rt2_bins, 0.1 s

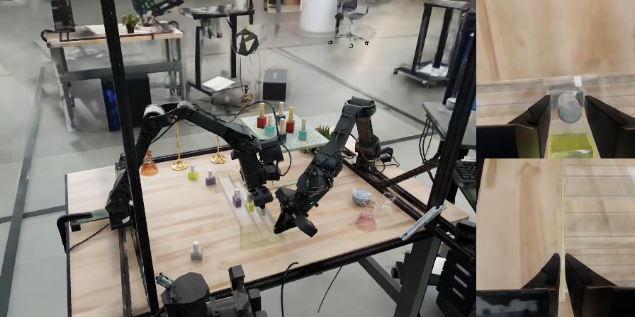R -250 41 53, 6 69 -72, 100 -9 0, 4. L -114 35 54, -4 -26 -97, -99 14 1, 29. Camera -1062 483 789, 82 -32 -48, -37 -93 0

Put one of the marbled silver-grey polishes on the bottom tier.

0 128 128 128 128 128 128 255 128 128 129 127 128 128 153
